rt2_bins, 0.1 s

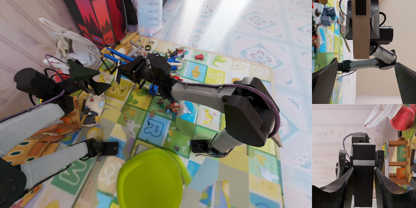R 353 150 241, 51 86 -2, -1 -1 -100, 30. L 294 224 249, 50 -86 0, 1 0 100, 86. Camera 62 7 571, 34 -3 -94, -2 -100 2

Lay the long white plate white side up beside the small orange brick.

0 128 128 128 128 128 128 255 131 119 126 128 128 128 1
